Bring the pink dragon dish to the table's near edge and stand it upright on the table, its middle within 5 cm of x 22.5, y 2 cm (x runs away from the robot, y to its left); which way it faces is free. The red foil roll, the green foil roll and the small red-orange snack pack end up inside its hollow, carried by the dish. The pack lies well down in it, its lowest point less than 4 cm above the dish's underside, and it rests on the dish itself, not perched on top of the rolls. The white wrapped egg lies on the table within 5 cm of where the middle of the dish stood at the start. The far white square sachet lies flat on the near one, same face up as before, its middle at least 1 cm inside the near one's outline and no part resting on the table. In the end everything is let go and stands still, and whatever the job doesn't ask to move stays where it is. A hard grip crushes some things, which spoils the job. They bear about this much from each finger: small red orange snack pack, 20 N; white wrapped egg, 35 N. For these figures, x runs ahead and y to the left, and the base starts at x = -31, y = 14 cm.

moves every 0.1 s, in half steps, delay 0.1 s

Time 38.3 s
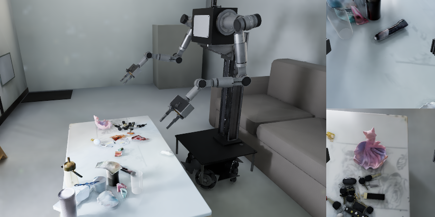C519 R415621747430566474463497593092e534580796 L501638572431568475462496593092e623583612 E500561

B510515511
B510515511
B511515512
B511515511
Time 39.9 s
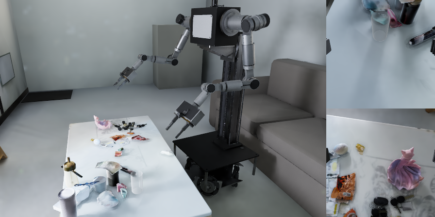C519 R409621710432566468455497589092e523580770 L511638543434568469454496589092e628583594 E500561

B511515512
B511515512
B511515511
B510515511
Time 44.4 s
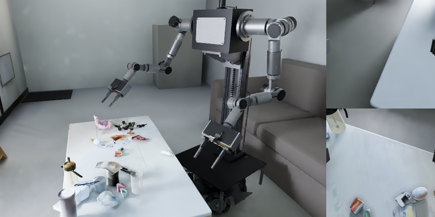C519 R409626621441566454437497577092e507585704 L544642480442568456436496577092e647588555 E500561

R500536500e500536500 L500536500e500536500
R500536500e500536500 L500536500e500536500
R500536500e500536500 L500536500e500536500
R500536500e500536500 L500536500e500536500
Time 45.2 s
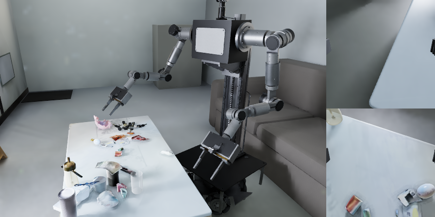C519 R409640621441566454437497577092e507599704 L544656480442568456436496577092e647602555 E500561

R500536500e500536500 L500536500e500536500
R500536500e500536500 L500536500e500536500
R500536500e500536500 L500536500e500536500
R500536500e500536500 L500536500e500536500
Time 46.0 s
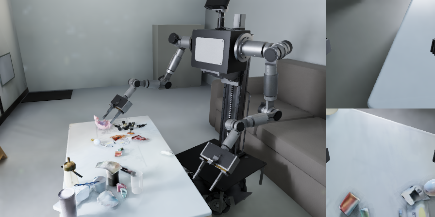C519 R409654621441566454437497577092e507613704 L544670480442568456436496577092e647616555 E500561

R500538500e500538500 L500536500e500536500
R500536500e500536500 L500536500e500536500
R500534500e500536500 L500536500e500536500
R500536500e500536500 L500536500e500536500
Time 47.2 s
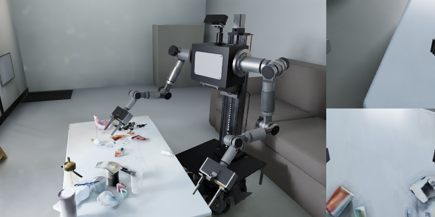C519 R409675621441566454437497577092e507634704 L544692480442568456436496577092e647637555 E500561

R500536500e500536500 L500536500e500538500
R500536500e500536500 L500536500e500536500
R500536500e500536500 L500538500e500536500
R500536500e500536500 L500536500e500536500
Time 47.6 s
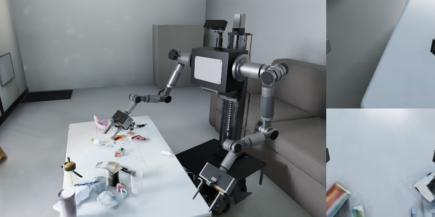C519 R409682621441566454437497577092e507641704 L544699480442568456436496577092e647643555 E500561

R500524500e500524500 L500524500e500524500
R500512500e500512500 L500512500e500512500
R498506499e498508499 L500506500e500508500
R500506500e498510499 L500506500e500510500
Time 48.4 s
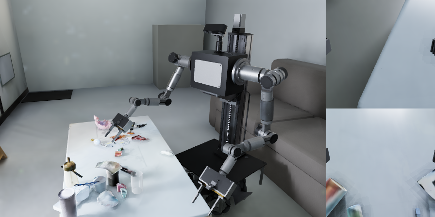C519 R409687621441566454437497577092e507646704 L544703480442568456436496577092e647648555 E500561

R500506500e497512500 L500506500e500512500
R500508500e500508500 L500510500e500508500
R500506500e500506500 L500508500e500506500
R500506500e500508500 L502506501e503508500
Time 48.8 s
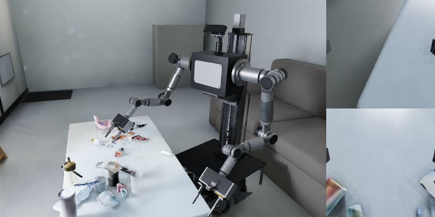C519 R409688621441566454437497577092e507647704 L544705480442568456437496577092e648650555 E500561

R500506500e498510499 L500504500e501510498
R500506500e498512499 L500506500e500512500
R500506500e500510500 L500508500e500510500
Re500506500 Le500506500
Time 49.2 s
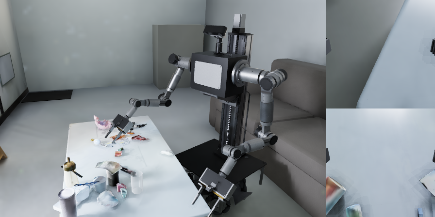C519 R409689621441566454437497577092e507648704 L544706480442568456436496577092e648651555 E500561

Re498506499 Le500506500
Re497506500 Le500506500
Re497506500 Le500506500
Re498506499 Le500506500
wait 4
R503504512501506496489
R506506528502510491489
R515508558503520480495
R524510583504532470500
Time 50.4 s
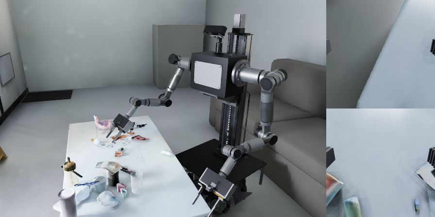C519 R410690626442570459441500581083e508648704 L544706480442568456436496577092e648651555 E500561

R529514599504538465500
R533516610507542462500
R534514616507544462500
R535514614505542461500
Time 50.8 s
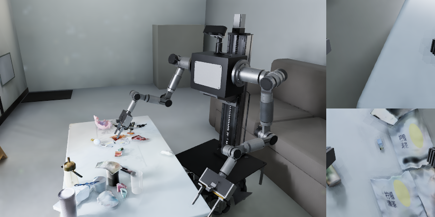C519 R418693648454586478469508595082e508648703 L544706480442568456436496577092e648651555 E500561

R533514613505542461500
R532512614505544461500
R532512614507544459500
R533512613507544459500
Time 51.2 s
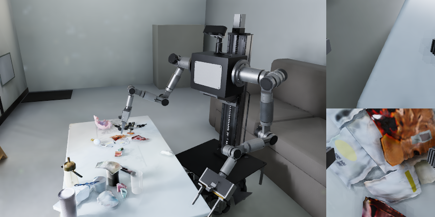C519 R425696673478597493505508600082e502646704 L544706480442568456436496577092e648651555 E500561

R529520599505536468500
R525528588504530472500
R515526555502516484500
R509526527
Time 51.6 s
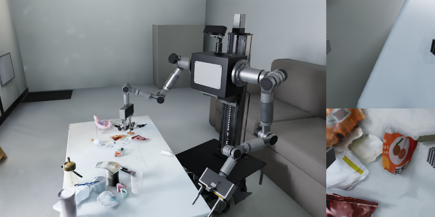C519 R431700693500600499531501595082e496643708 L544706480442568456436496577092e648651555 E500561

R505516509
R502504504
R500500500
hold
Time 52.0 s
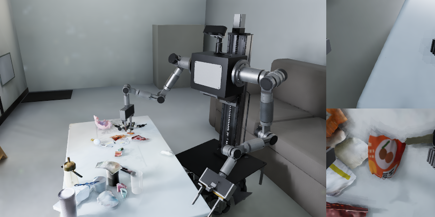C519 R432703695501600500532500595082e496643710 L544706480442568456436496577092e648651555 E500561

R500502500500492500494
R500502500499486502494
R504500498499470502500
R507498501500454500500
R507496501500444500500
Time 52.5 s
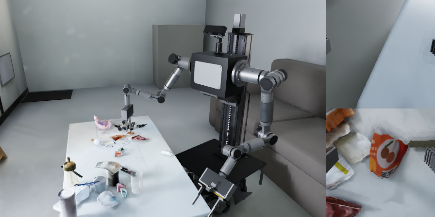C519 R432702695500600499514501599077e496643712 L544706480442568456436496577092e648651555 E500561

R507496501500440500500
R507498501502438501500
R507500501502438501500
R507500501500438500500
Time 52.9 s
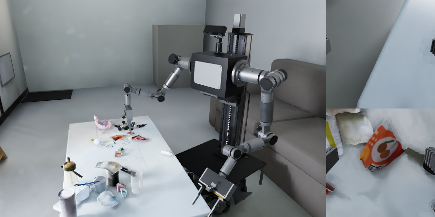C519 R434701695500600499467501594076e496642718 L544706480442568456436496577092e648651555 E500561

R506500502500438500500
R504502501500440500500
R504504501500442500500
R507516501500460500500
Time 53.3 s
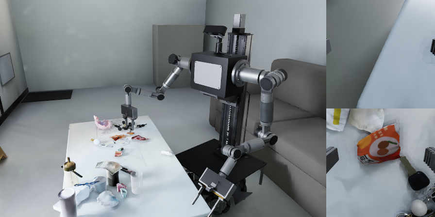C519 R435701695500600499431501572076e495641724 L544706480442568456436496577092e648651555 E500561

R510528500500476500500
R507540501501488498500
R503548500
R500536500
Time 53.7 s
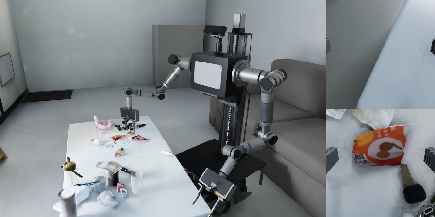C519 R436706695500600499417501556076e496641727 L544706480442568456436496577092e648651555 E500561

R500522500
R500512500
R501504498
hold
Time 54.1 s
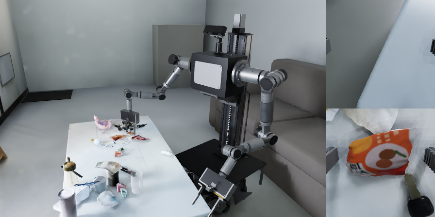C519 R436712695500600499417501556076e497642726 L544706480442568456436496577092e648651555 E500561

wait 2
R500504500
R500506500
R500504500500500500495
R500504500500500500495
R500502500500500500489
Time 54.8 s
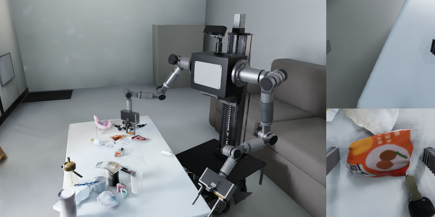C519 R436712695500600499417501556073e497642726 L544706480442568456436496577092e648651555 E500561

R500502500500500500489
R500502500500500500489
R500502500500500500489
R500502500500500500489
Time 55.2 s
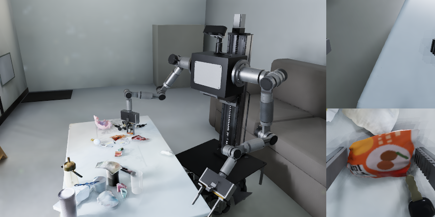C519 R436712695500600499417501556059e497642726 L544706480442568456436496577092e648651555 E500561

R500502500500500500489
R500502500500500500490
R500502500500500500495
R500502500500500500495
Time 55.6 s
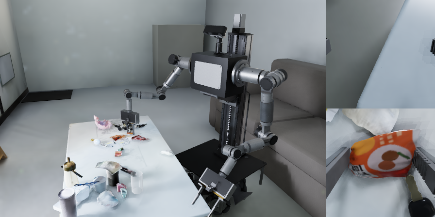C519 R436712695500600499417501556055e497642726 L544706480442568456436496577092e648651555 E500561

R497486500500500500495
R496468502500500500505
R484438510
R470410519
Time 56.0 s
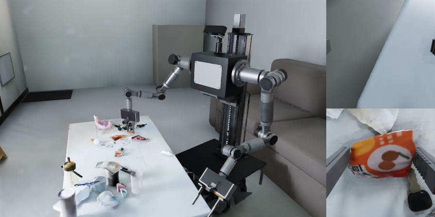C519 R436707695501600500417501555055e496641727 L544706480442568456436496577092e648651555 E500561

R440422534489524514500
R418440545479546527500
R404460557478552528500
R393476563478554528500
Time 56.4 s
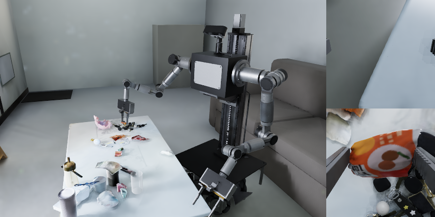C519 R421692702487599490431498572055e492638731 L545706480442568456436496577092e648651555 E500561

R392484565479550527500
R392490565480546525500
R402498560489526514500
R411504554498504503500
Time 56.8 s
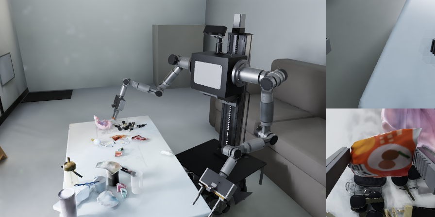C519 R400688714466593484459500591055e493637733 L545706480442568456436496577092e648651555 E500561

R436500539
R460500525
R481502511
R493500502
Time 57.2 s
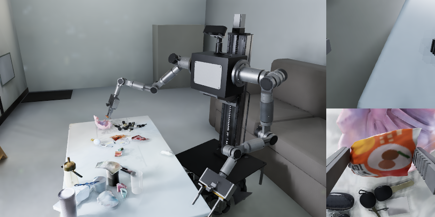C519 R386689724464592484462501592055e483630734 L544706480442568456436496577092e648651555 E500561

hold
hold
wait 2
R512502514501496498500
R525502527502490494500
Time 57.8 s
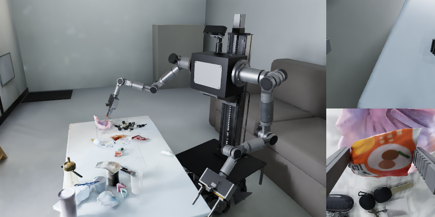C519 R386689724464592484461501592055e482630734 L544706480442568456436496577092e648651555 E500561

R524526531503488492500
R518550529502486494500
R503556512501492496500
R489552494
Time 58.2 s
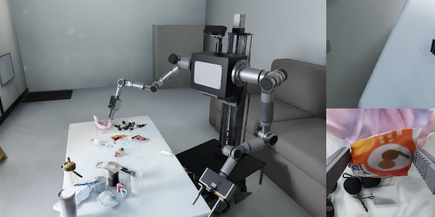C519 R390696730470594483453501588055e483628737 L544706480442568456436496577092e648651555 E500561

R486542492
R486534492
R494518495500500500514
R498504499500500500510
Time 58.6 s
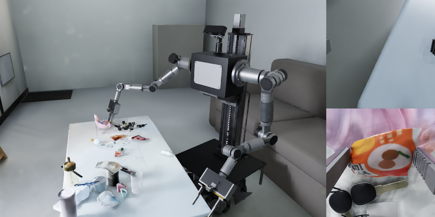C519 R387704730470594483453501588058e481628735 L544706480442568456436496577092e648651555 E500561

hold
hold
hold
hold
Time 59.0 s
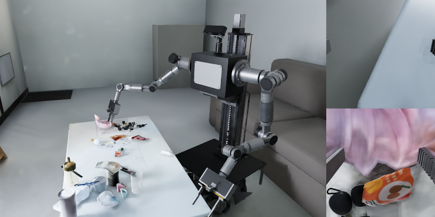C519 R387704729470594483453501588065e480628735 L544706480442568456436496577092e648651555 E500561

hold
R506484502
R511468506
R514434508
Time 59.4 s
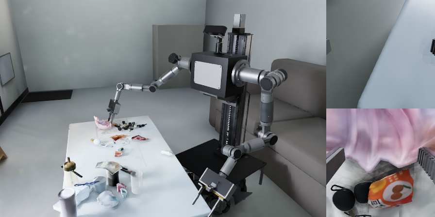C519 R388702729470594483452501588065e481628736 L544706480442568456436496577092e648651555 E500561

R520406511
R485404493507494526500
R451414472514488550500
R461446472511490537500
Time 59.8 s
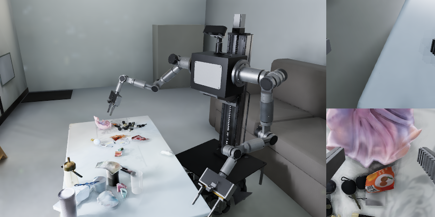C519 R387684731462591485452494587065e485629740 L544706480442568456436496577092e648651555 E500561

R474470482507496521500
R486486492503498510500
hold
hold
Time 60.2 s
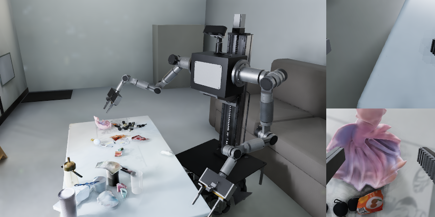C519 R381676726446583488450480584065e490632739 L544706480442568456436496577092e648651555 E500561

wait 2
R492502494500496500500
R486502486500492500500
R471500472500484500500
R459500462500478500500
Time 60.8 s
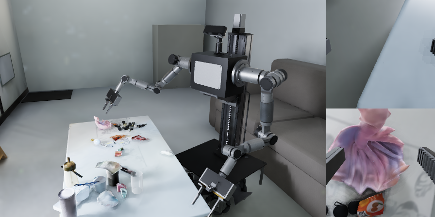C519 R380677725447583486447480583065e489632739 L544706480442568456436496577092e648651555 E500561

R466498468499484502500
R478498480499492502500
R489500491
hold
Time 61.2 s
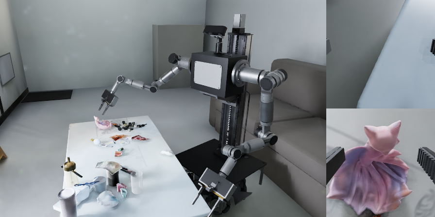C519 R374677718448583479438480576065e482629735 L544706480442568456436496577092e648651555 E500561

hold
hold
R494510498
R488520496
R475540493500498500500
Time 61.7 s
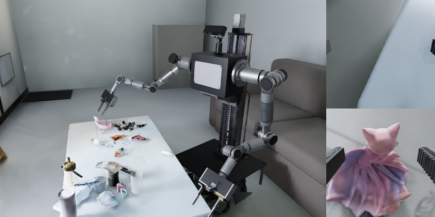C519 R372677718448583479438480576065e481629735 L544706480442568456436496577092e648651555 E500561

R465556490
R464554487
R467550487
R477536490
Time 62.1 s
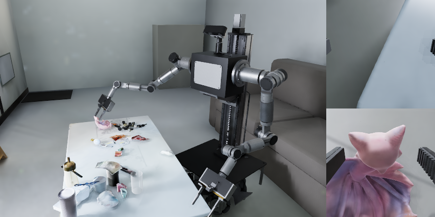C519 R366687716448583479437480575065e477627730 L544706480442568456436496577092e648651555 E500561

R485522493
R492510497500500500460
R498502499500500500460
R500502500500500500460
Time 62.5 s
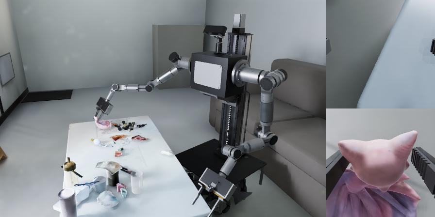C519 R363692714448583479437480575051e474625728 L544706480442568456436496577092e648651555 E500561

R500502500500500500460
R500502500500500500460
R500502500500500500460
R500486500
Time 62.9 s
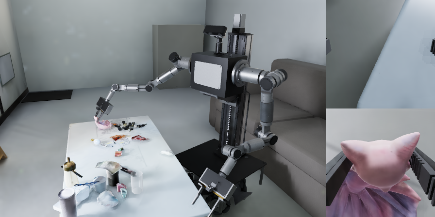C519 R362692714448583479437480575047e474625728 L544706480442568456436496577092e648651555 E500561

R500470500
R514446498
R528426497
R569448490500508500490
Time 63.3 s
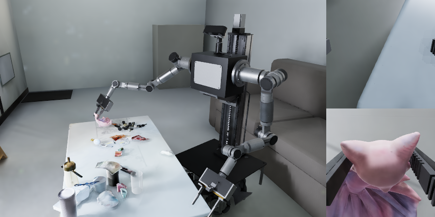C519 R365683714448583479437480575047e476627729 L544706480442568456436496577092e648651555 E500561

R605476486500516500490
R623500483501516498490
R625508484501516498490
R626508482501516498490
